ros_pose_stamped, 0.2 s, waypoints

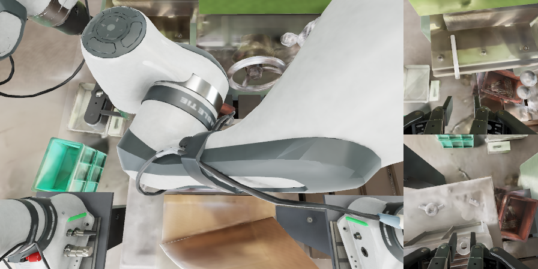R 233 163 196, 2 13 -99, 99 -17 0, 23. L 468 302 261, 39 -4 -92, -12 -99 0, 34. Camera 62 23 723, 29 2 -96, 1 -100 -2
right_pose: {position: {x: 0.2332, y: 0.1627, z: 0.1960}, orientation: {x: -0.763, y: -0.643, z: -0.049, w: 0.043}}
right_gripper: {position: 0.0230}
left_pose: {position: {x: 0.4678, y: 0.3022, z: 0.2612}, orientation: {x: 0.978, y: -0.058, z: 0.201, w: 0.010}}
left_gripper: {position: 0.0344}

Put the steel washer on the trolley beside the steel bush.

right_pose: {position: {x: 0.2177, y: 0.1965, z: 0.1704}, orientation: {x: -0.724, y: -0.689, z: -0.029, w: 0.022}}
right_gripper: {position: 0.0000}
left_pose: {position: {x: 0.4681, y: 0.3021, z: 0.2614}, orientation: {x: 0.978, y: -0.058, z: 0.201, w: 0.010}}
left_gripper: {position: 0.0342}
